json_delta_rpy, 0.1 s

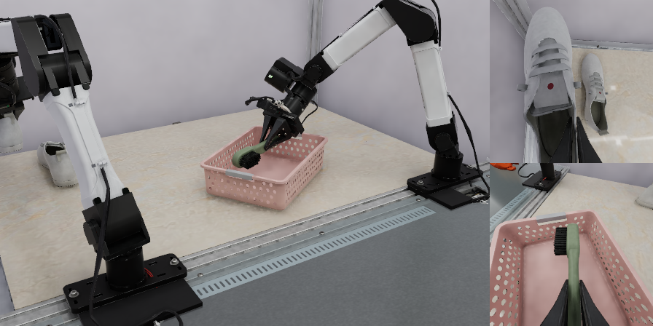R 252 -40 94, -19 77 -60, 95 29 8, 14. L 530 479 175, 55 -10 -83, 1 -99 13, 6. Camera -721 591 555, 79 -46 -40, -51 -86 0

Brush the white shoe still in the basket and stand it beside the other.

{"right": {"position": {"x": -0.6, "y": -0.4, "z": -8.4}, "rotation": {"roll": 0.0, "pitch": -0.1, "yaw": -0.1}, "grip": 0.00}, "left": {"position": {"x": -0.7, "y": -2.3, "z": -12.6}, "rotation": {"roll": 0.1, "pitch": 0.2, "yaw": 0.0}, "grip": 0.00}}
